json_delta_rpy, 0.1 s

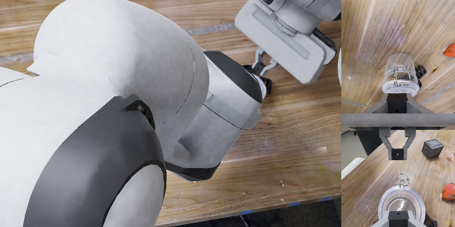R 533 -201 143, -27 51 -82, 88 48 0, 0. L 488 -119 149, 27 -51 -82, 88 47 0, 0. Camera 27 78 880, 51 -9 -86, -18 -98 0

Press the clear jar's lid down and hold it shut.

{"right": {"position": {"x": -1.3, "y": 3.9, "z": -5.0}, "rotation": {"roll": 0.0, "pitch": -0.1, "yaw": -0.7}}, "left": {"position": {"x": 2.2, "y": -1.2, "z": -1.3}, "rotation": {"roll": 0.0, "pitch": 0.1, "yaw": -0.4}}}
